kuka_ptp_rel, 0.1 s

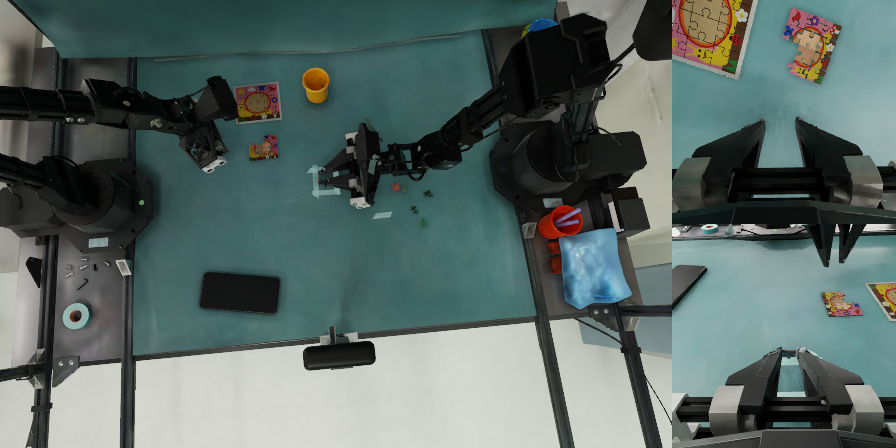R joints -2 24 47 0 -49 2, 12 -4 40, 3 92 -38, 100 -4 -1, 14. L joints 24 -9 57 -3 23 6, 111 216 39, 11 -29 -95, -94 -35 0, 30. Camera -271 -8 861, 21 -1 -98, -10 -100 -1

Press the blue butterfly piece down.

R: PTP_REL {A1 0.03, A2 0.26, A3 -0.01, A4 0.09, A5 -0.14, A6 -0.09}
R: GRIP(10.3)
L: GRIP(31.0)
